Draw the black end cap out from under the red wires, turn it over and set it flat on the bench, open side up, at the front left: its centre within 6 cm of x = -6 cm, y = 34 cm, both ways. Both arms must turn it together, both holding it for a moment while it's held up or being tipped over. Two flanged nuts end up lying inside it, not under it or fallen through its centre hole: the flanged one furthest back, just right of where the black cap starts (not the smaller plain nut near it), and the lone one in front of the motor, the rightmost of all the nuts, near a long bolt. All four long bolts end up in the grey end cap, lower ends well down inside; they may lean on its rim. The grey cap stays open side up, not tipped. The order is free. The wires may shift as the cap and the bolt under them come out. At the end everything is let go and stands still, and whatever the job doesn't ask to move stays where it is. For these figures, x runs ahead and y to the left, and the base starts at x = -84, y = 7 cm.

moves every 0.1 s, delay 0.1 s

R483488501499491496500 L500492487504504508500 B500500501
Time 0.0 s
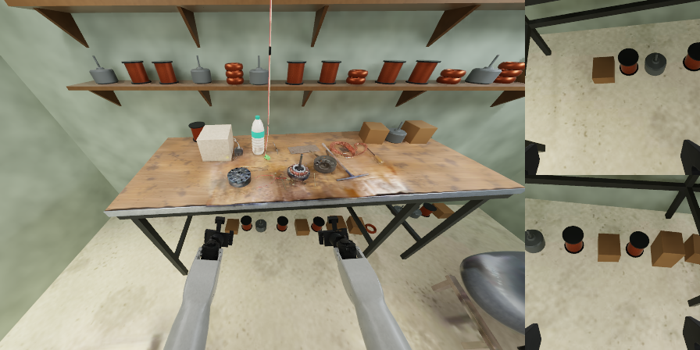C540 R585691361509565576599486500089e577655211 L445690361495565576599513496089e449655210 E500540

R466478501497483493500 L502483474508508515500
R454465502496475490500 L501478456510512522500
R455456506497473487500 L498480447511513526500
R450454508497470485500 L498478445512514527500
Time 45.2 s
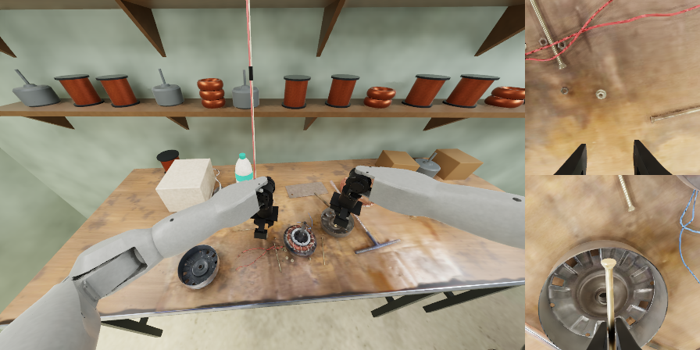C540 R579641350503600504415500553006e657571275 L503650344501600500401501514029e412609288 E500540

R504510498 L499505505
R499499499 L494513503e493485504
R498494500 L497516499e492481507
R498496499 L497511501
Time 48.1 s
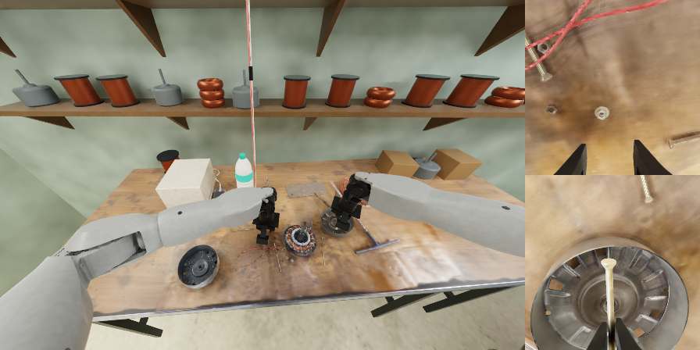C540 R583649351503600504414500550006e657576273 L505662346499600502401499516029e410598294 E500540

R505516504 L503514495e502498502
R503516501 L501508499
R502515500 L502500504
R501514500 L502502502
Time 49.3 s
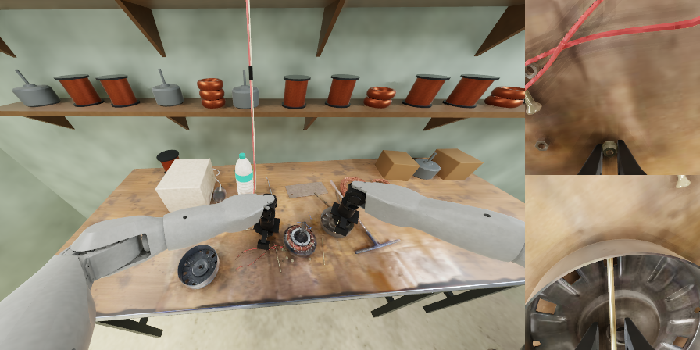C540 R587662354503600504414501550016e656582273 L505671345500600501401499516010e411600294 E500540

R498482500 L500484498
R496465499 L500467498
R490457492502496503507 L499444499
R485454487506491506507 L498427504503499499492e486457512
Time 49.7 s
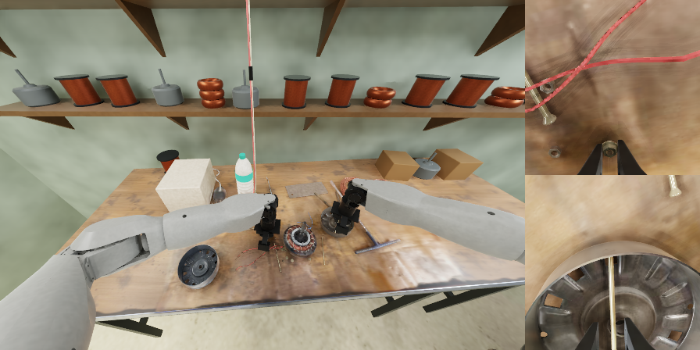C540 R585656353503600503413501549018e657580272 L506667342499600497401499517010e410598294 E500540

R478474466508487509507 L473442498506493499492e466460495
R472492451509485510500 L450463488508489500492
R473512446507484510500 L431485475506487501492e437480456
R476523450506485509500 L421497468504487501492e433482445
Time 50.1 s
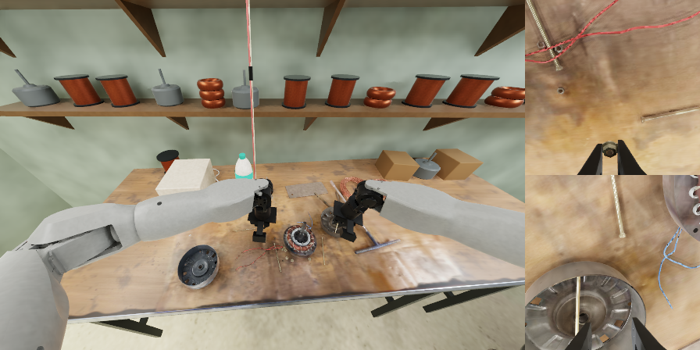C540 R574646341487598515407483532025e663576264 L498648341500600505400500509010e400587292 E500540

R486525466504489506500e508510477 L420496466505487500492e433481437
R493524479502493504500e504510484 L417494464506487500492e433478429
R497515489500496502500 L411495462506486500492e433476419
R500505495 L411496461505486500492e437475416
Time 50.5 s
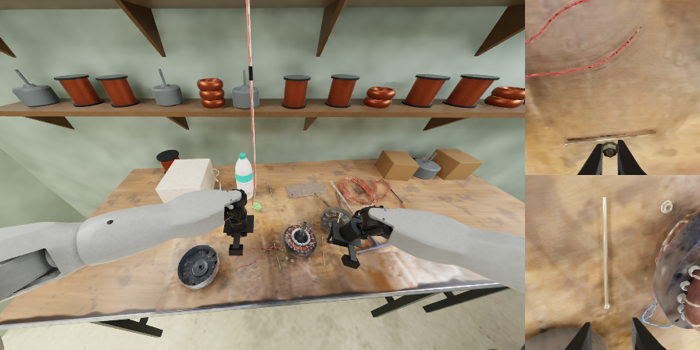C540 R568655329476595518405473516025e666579255 L478649332498600508400499497010e383583277 E500540

L423496466505488500492e448477425
R500497502 L424497466505487500492e453475423
R500498501 L440496473504490500492e464479437
R501498501 L440498473505489501492e468477436
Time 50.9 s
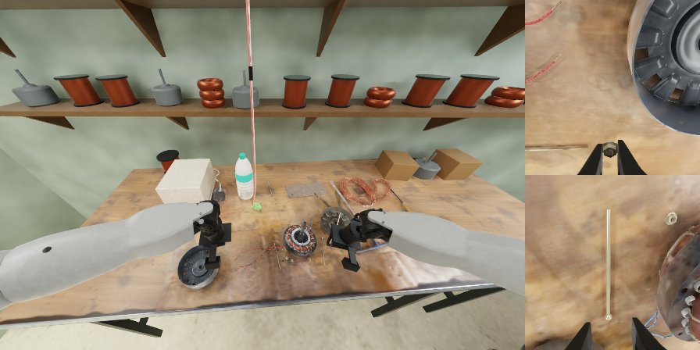C540 R568656328476596518405474516025e666580255 L459649324498599512401499487010e371578259 E500540

R501498501 L454498479504491501492e477482451
L463499482503492501492e483484459
L470500486503493500492
L485498493502496499492
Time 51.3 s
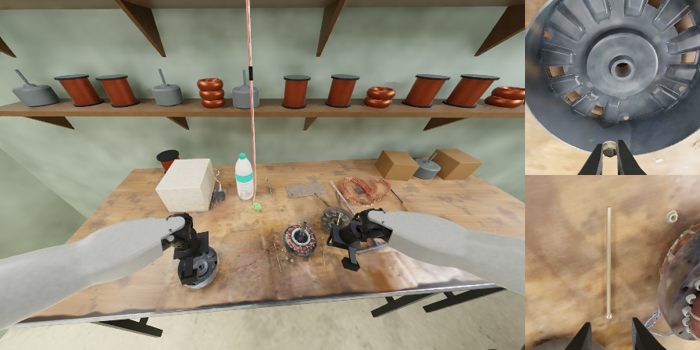C540 R568656329476596518405474516025e666580255 L442650317494599516403499475010e363573242 E500540

L495496497
L501495500
L503495500
L503495501
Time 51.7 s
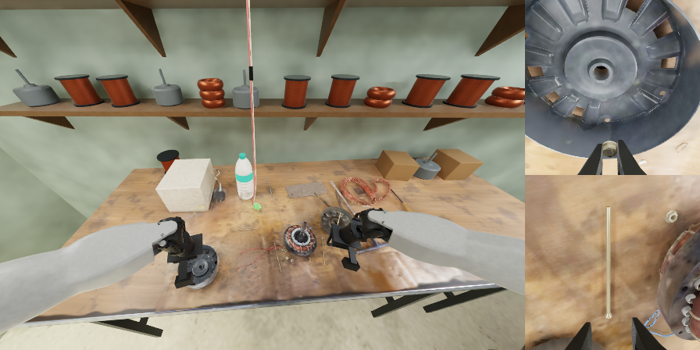C540 R568656329476596518405474516025e666580255 L439651315494598517404499473010e361571238 E500540

L502496501
L501497501
L500497500
L500498500
L500498500
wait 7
R496512500501502500500 L500506505
R492525500500503500500 L500513509
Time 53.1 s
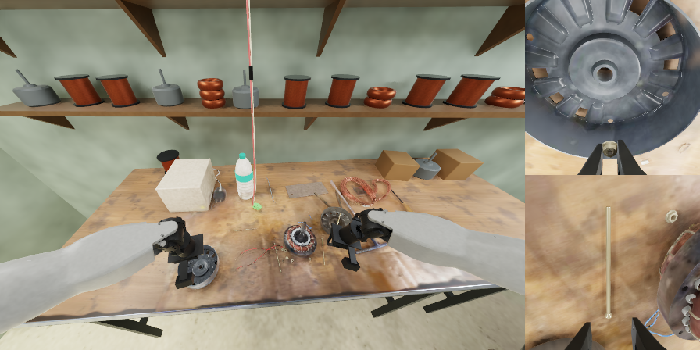C540 R568656329477596518405474516025e666580255 L440650315495598517404500473009e361572239 E500540

R492530500 L500518511
R491528496499500501500 L500521509
R495517499 L500520506
R498511499 L499519505
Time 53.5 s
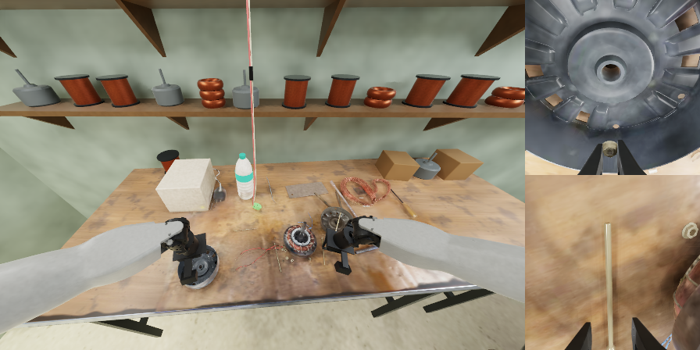C540 R566666329477595519405473518025e664584257 L440657319495598518404500473009e363574242 E500540

R499508500 L499517503
R499507500 L498515502
R499506499 L498513502
R498506498 L498512502
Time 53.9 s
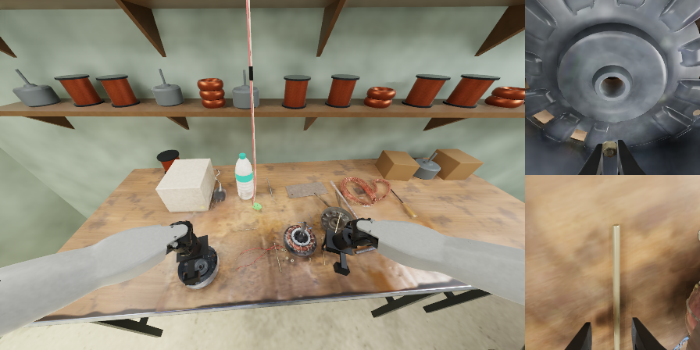C540 R566669330477595519405473519025e663585258 L440663321495598518404500473009e364576243 E500540

R498504498500500500474 L499507501500500501514
R498502498499500500474 L500503500499500501509
R499500499500500500487 L500500500500500500507
R501503497
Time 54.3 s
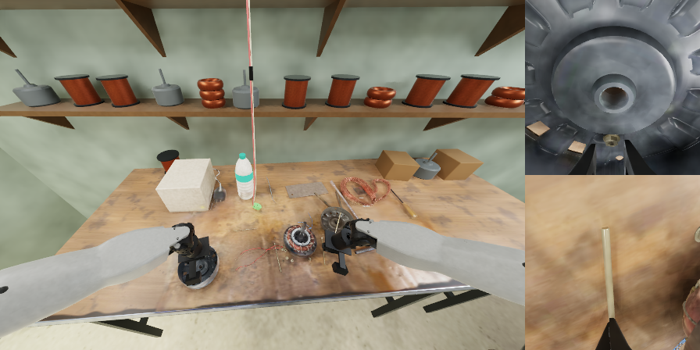C540 R565669330476595520406472519000e663586258 L440665321495598517404500473017e364577244 E500540

R500502497 L498500500
R500501497
R501482495 L500481497
R503463495 L500462494
R505440504501505499500 L507453496499492498508
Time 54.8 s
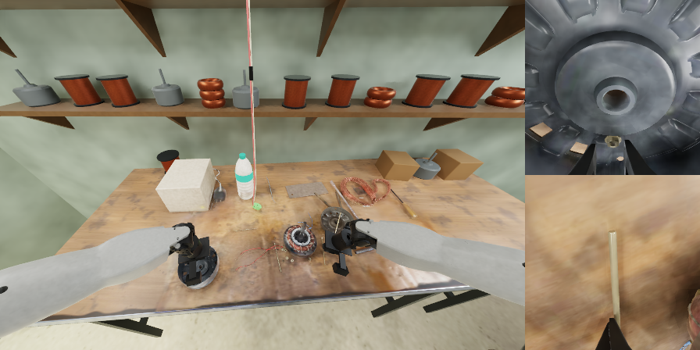C540 R566669330477596519405474519000e663586258 L440665320495598517404500473017e364577244 E500540

R508425519504510498500 L510453506499483497508
R516443544506518496500e498491508 L519473517498474495514
R523468560507524495500e490503518 L531489524497471493510
R527494563505527494500 L539498532496469493508e524526543
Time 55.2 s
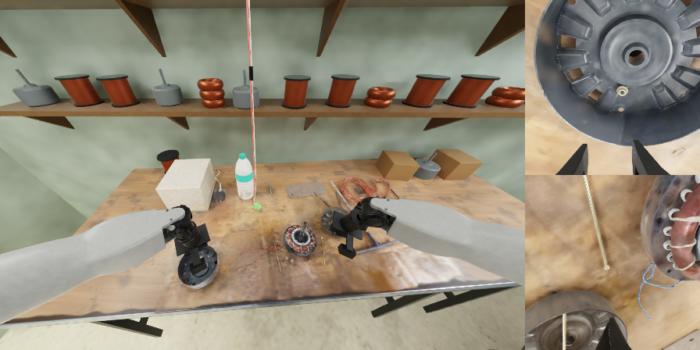C540 R571645339486595527410476535000e664580258 L444649322496599513415503447030e365575247 E500540

R525503558504526494500 L542499535495468493500e529529545
R516497547505520495500 L547502536495467492500
R509494534504516496500 L548505535494467492500
R503492518503508499500 L547506535495467492500
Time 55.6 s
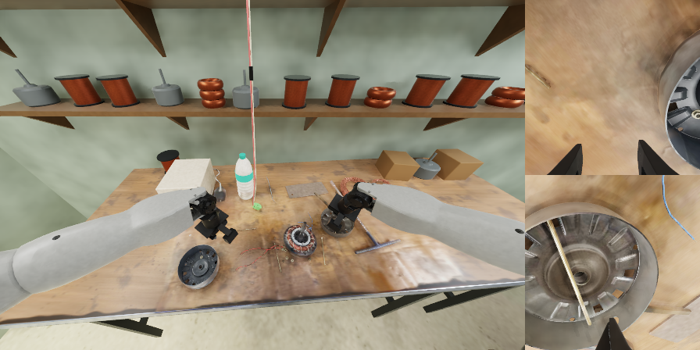C540 R582647359505594533424482563000e659584267 L458649336501600507448506415035e375585263 E500540

R499493508 L545506536496466492500
R499494503 L537512529495468493500
R500495502 L531516522495471494500
R500495502 L522516514496478495500
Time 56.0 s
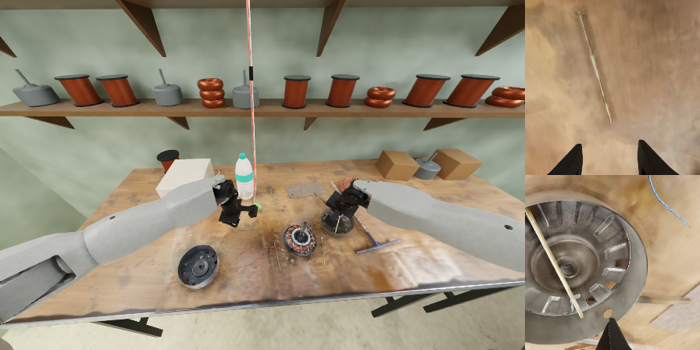C540 R581646361506594534427481566000e657584269 L474651350509599504493505400035e387594275 E500540

R500495501 L514515508497484496500
R500496501 L506508503498491498500
R501497501 L501503500499497499500
R500498501
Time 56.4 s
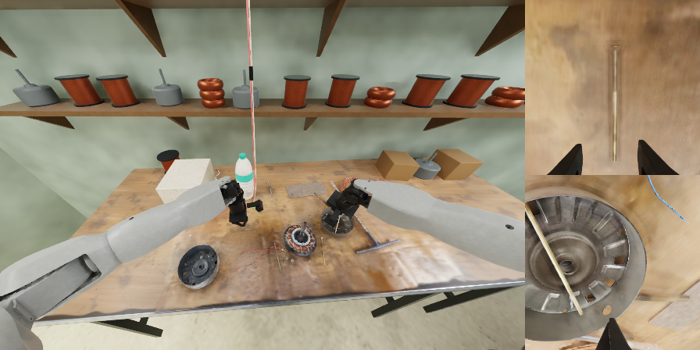C540 R581646361506594535427480566000e657584269 L479656353513599503513501401035e392601277 E500540

R499498500
R500498500
R500498500
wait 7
R493498487495491501520
R487499473491483502520
R480499454488477503522
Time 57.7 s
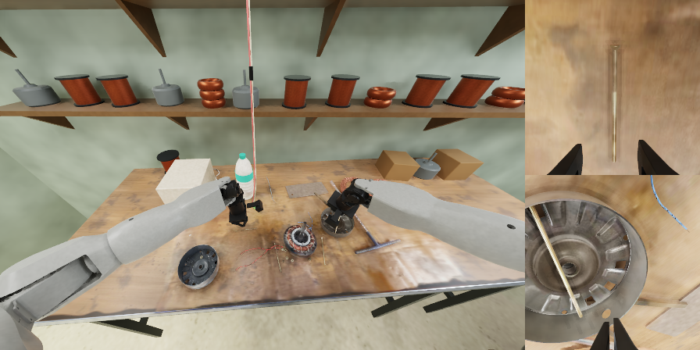C540 R580646359503595532422482560010e658584268 L479656353514599503513501401035e392601277 E500540

R475499441487474503508
R475511440486473503500
R478521445487475503500
R485526463490482502500
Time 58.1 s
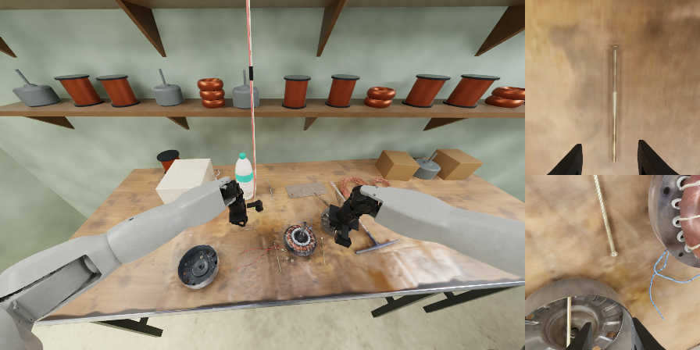C540 R570647338490599514406486532025e661582264 L479656353514599503513501401035e392601277 E500540

R491528475492487501500e496513498
R495516489496493501500e496510499
R496507495498498501500
R499501499
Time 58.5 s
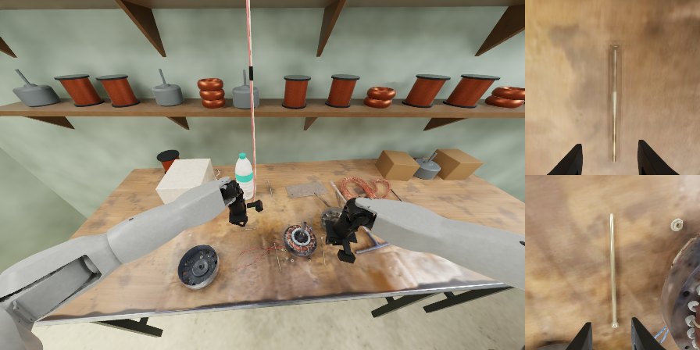C540 R567656329487599502402487517025e660585263 L479656353514599503513501401035e392601277 E500540

hold
hold
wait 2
R497513500
R495526500500499500500
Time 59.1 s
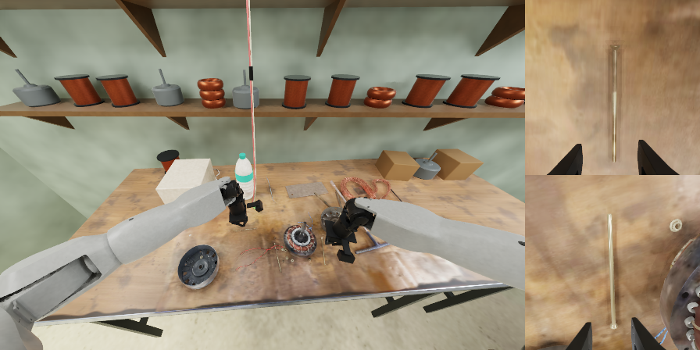C540 R567656330487599503402487518025e660586263 L479656353514599503513501401035e392601277 E500540

R495531499
R495529495
R497517498
R498510499
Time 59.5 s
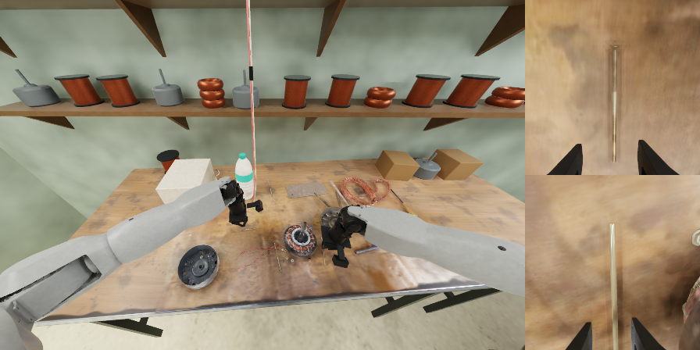C540 R566667329487599502402487517025e658590264 L479656353514599503513501401035e392601277 E500540

R498506499
R498506499
R499506499
R499505499
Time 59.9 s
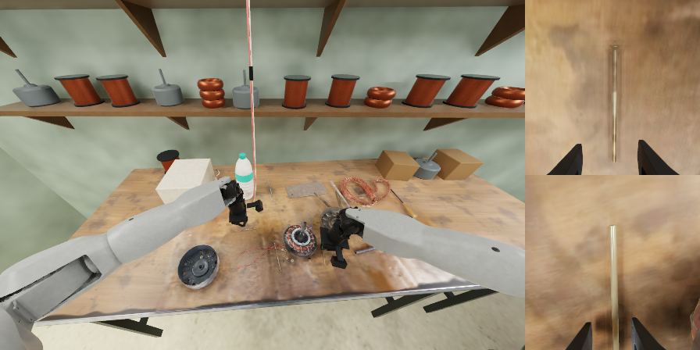C540 R566669330487599503402487517025e657591264 L479656353514599503513501401035e392601277 E500540

R499503499500499500475
R499501498500499500475
R499500498499500500488
R500500498499500500495
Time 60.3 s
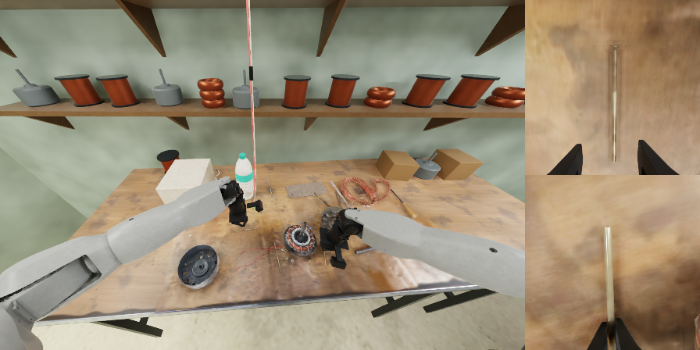C540 R566670330487599503402487517006e657592264 L479656353514599503513501401035e392601277 E500540

R499500499500500500495
R499500499500500500495
hold
R500500498
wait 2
R501480498
R501460498
R504438508501505498495
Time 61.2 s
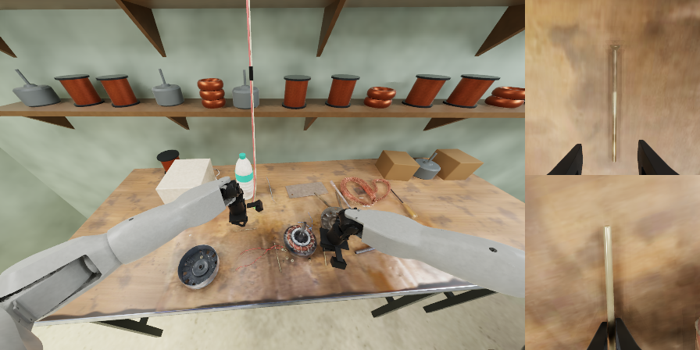C540 R566670330487599502402487518006e657592264 L479656353514599503513501401035e392601277 E500540

R508424522504511496495
R519442545506520493495
R526466560507526492495
R532488566505529490495
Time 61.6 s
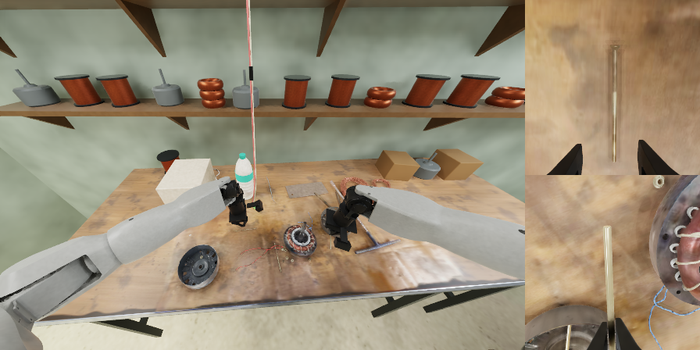C540 R570647338495600506407493536006e658584268 L479656353514599503513501401035e392601277 E500540

R528495564504528491495e479505527
R517493548504521493495
R510492533504516495495
R504493516502508497495
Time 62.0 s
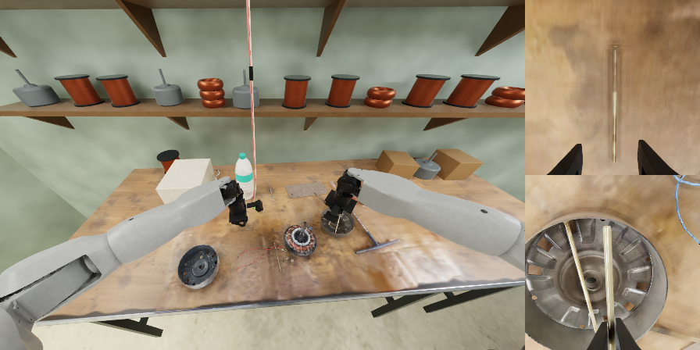C540 R581647359510599510425501566006e651586276 L479656353514599503513501401035e392601277 E500540

R501494507501503499495
R501494504
R502494503
R502494503
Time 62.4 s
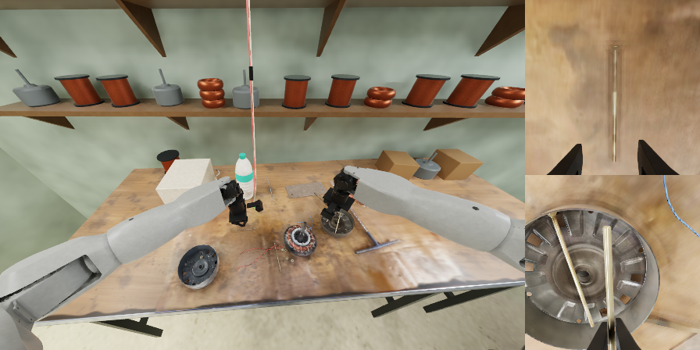C540 R580646361512599510428501569006e650586278 L479656353514599503513501401035e392601277 E500540

R503494503
R502494502
R502496501
R501497501
R500497500
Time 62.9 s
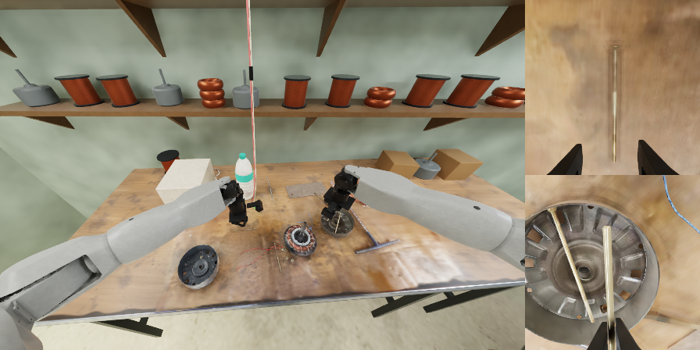C540 R581646361512599511428501569006e650586278 L479656353514599503513501401035e392601277 E500540

R500498500
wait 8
R504511501
R507523502
R509529501
R508531498
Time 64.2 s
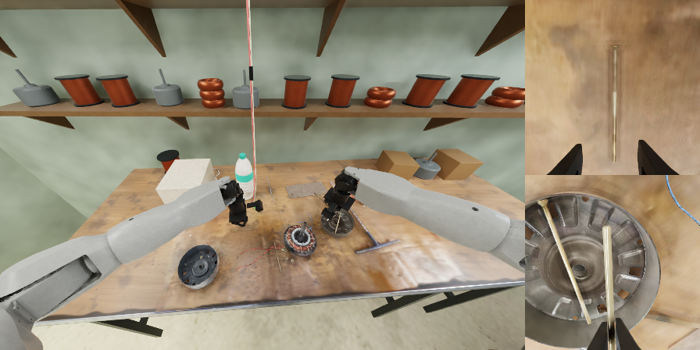C540 R582650363512599512428500569006e650587278 L479656353514599503513501401035e392601277 E500540

R505525499
R504522501
R502513500500500500514
R499504500500500500512
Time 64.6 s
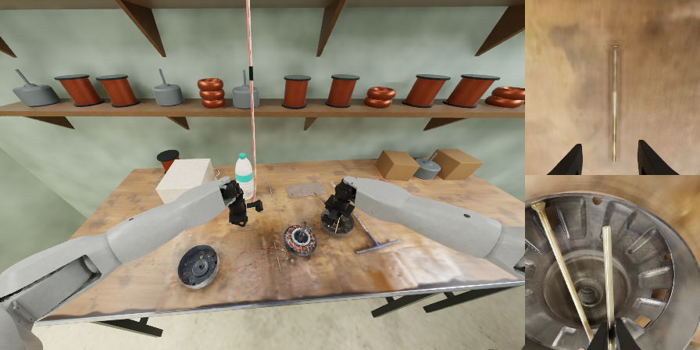C540 R586660363512599511429501570006e650590276 L479656353514599503513501401035e392601277 E500540

R497499500500500500510
R498499500
R498499500
R498499500
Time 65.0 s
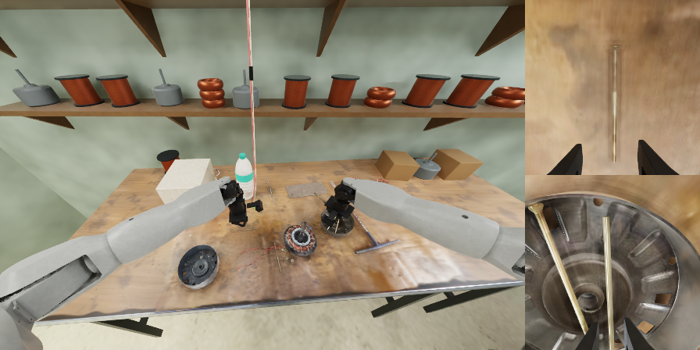C540 R586661363513599511429501570016e650590276 L479656353514599503513501401035e392601277 E500540

R496481498
R493464497
R484450502500496500500
R475442510500493501500
R462447517499488500507e482477532
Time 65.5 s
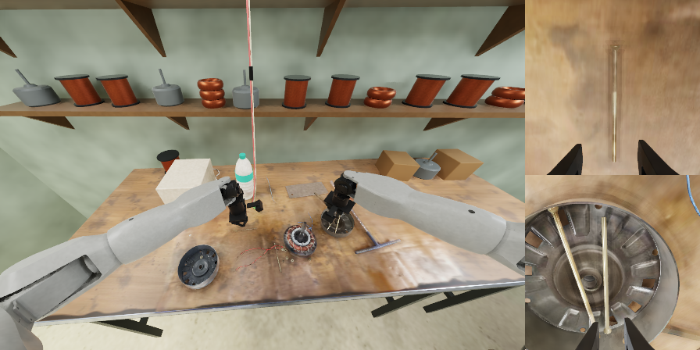C540 R583652361513599510428503569016e650588277 L479656353514599503513501401035e392601277 E500540

R448456520498484499507e470477541
R435465510497480499506e465480543
R429470500497479499500
R432481485497480499500
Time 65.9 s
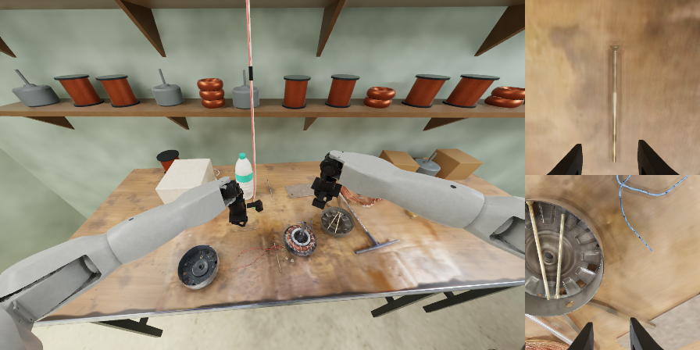C540 R567636367513599508416506554023e641581290 L479656353514599503513501401035e392601277 E500540

R434491475496481498500
R436500466495481498500e471483526
R437502464496481499500e470478526
R442503462497480499500
